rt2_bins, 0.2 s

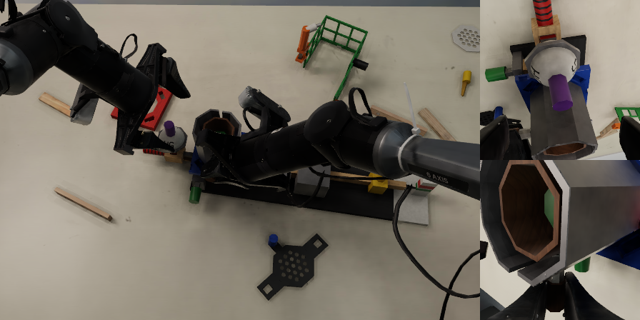R 273 54 109, 12 69 -72, -12 -71 -70, 15. L 344 115 143, 1 -53 -85, 96 -23 15, 86. Camera -4 23 705, 44 -2 -90, -1 -100 1

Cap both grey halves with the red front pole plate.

0 128 128 128 128 128 128 255 128 128 128 128 128 128 35
